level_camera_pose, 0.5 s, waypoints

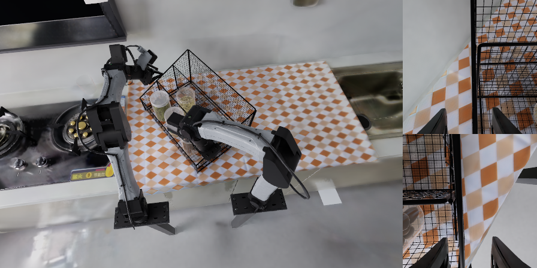R 17 739 328, 23 97 11, 62 -6 -78, 36. L -210 710 703, 66 53 54, 63 1 -78, 36. Camera 891, -2 88 48, 100 2 0
R504685332523597511562494422036 L447677426566553554563501422036

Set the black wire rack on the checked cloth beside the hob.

R504698334517598513563499422036 L455685432565554554564500423036
